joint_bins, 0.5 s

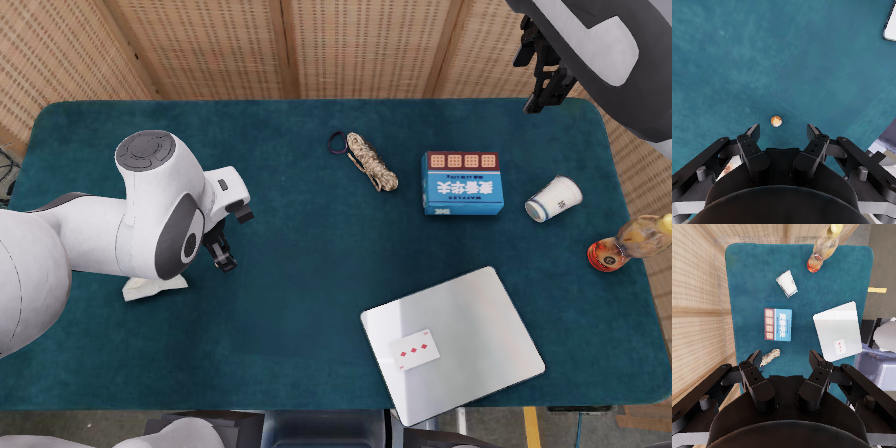R joints -22 0 22 -106 0 105 40, 560 -243 391, 0 0 -100, -99 -10 0, 74. L joints -7 -7 4 -160 0 151 8, 374 232 116, -2 -1 -100, -82 -57 2, 74. Camera 133 -20 868, 37 5 -93, 9 -100 -2

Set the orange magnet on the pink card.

128 128 128 128 128 128 128 223 131 150 131 127 124 153 136 223
